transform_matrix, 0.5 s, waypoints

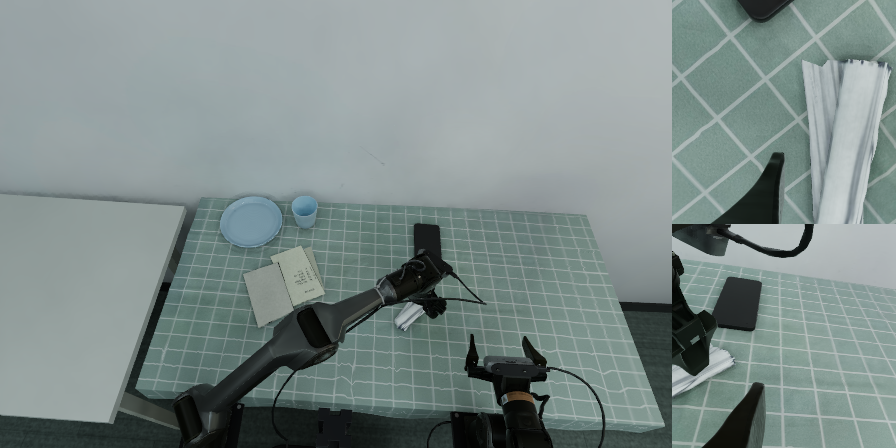R 168 -313 160, 95 -10 -31, -5 -99 16, 100. L 301 -172 61, 16 -17 -97, -67 -74 2, 80. Camera -86 45 964, 56 0 -83, 4 -100 3
right matrix: 0.323 -0.049 0.945 0.168 0.138 -0.986 -0.098 -0.313 0.936 0.162 -0.312 0.160; gripper: 0.100
left matrix: 0.728 -0.667 0.158 0.301 -0.645 -0.744 -0.174 -0.172 0.234 0.025 -0.972 0.061; gripper: 0.080

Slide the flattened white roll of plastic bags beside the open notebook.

left matrix: 0.732 -0.672 0.113 0.290 -0.664 -0.741 -0.105 -0.164 0.154 0.002 -0.988 0.012
